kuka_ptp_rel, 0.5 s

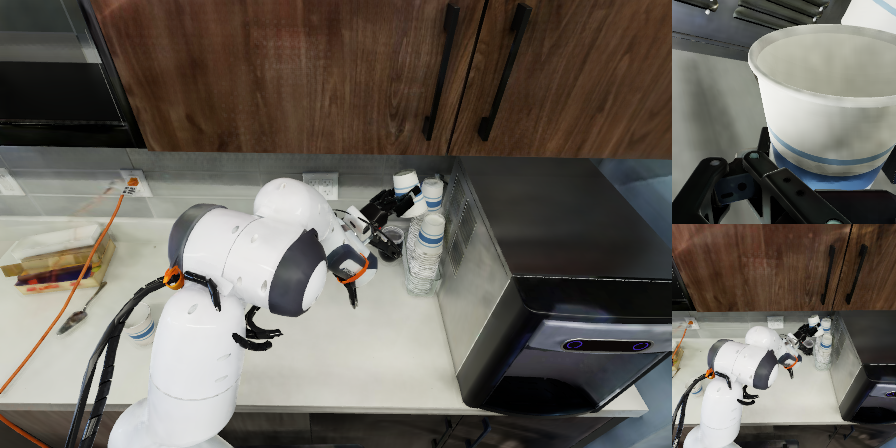R joints -31 23 7 -117 -153 102 130, 648 -429 402, 54 -77 34, 81 37 -45, 74. Camera -150 -208 1004, 73 -2 -68, -1 -100 2

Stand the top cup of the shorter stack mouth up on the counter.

PTP_REL {A1 7.28, A2 -1.65, A3 -2.75, A4 -4.62, A5 0.60, A6 -2.76, A7 -9.45}
GRIP(72.7)
